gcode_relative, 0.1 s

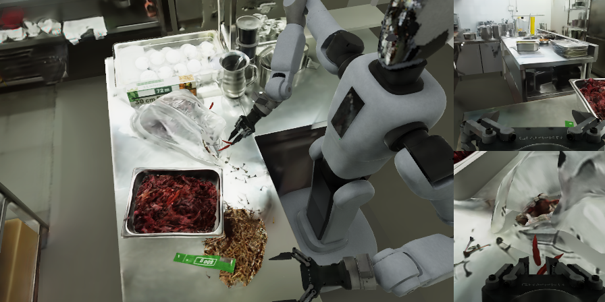R 349 -276 35, 69 15 -70, 20 -98 -1, 23. L 424 339 250, 93 -25 -28, -27 -96 -1, 102. Camera 590 505 1091, -16 -56 -81, -96 26 1

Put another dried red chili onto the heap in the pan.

T1 G91 G1 X4.7 Y1.0 Z-6.3 A0.0 B0.0 C0.0 S23.9
